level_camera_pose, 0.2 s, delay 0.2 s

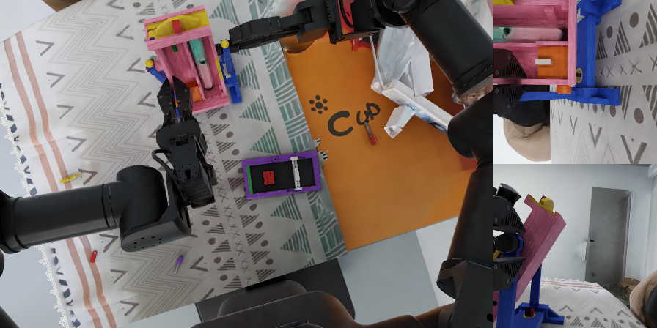R -14 624 238, -97 1 -23, -1 100 8, 33. L -145 668 158, -23 49 84, -97 0 -26, 7. Camera 808, 1 100 -1, 100 -1 0
R497656309403501477499600508033 L464667290477549584403500474007

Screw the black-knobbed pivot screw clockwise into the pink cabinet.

R497656307403501475481560577034 L464667290477549584403500474000
